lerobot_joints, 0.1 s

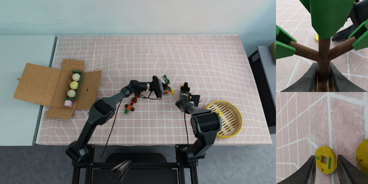R joints 9 105 -37 58 -29 46, 393 -326 23, 67 -30 -68, -71 4 -71, 27. L joints -39 141 -102 83 -38 -62, 397 -196 53, 14 -91 -40, -99 -15 -1, 13. Camera 6 -21 1016, 35 0 -94, 0 -100 0
{"right_j1.pos": 8.8, "right_j2.pos": 105.3, "right_j3.pos": -37.4, "right_j4.pos": 58.2, "right_j5.pos": -28.9, "right_j6.pos": 46.1, "right_grip.pos": 27, "left_j1.pos": -39.1, "left_j2.pos": 140.9, "left_j3.pos": -102.0, "left_j4.pos": 83.2, "left_j5.pos": -37.7, "left_j6.pos": -61.6, "left_grip.pos": 14}

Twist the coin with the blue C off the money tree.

{"right_j1.pos": 9.8, "right_j2.pos": 98.3, "right_j3.pos": -32.1, "right_j4.pos": 57.0, "right_j5.pos": -28.8, "right_j6.pos": 46.2, "right_grip.pos": 29, "left_j1.pos": -39.1, "left_j2.pos": 140.9, "left_j3.pos": -102.0, "left_j4.pos": 83.2, "left_j5.pos": -37.7, "left_j6.pos": -61.6, "left_grip.pos": 0}
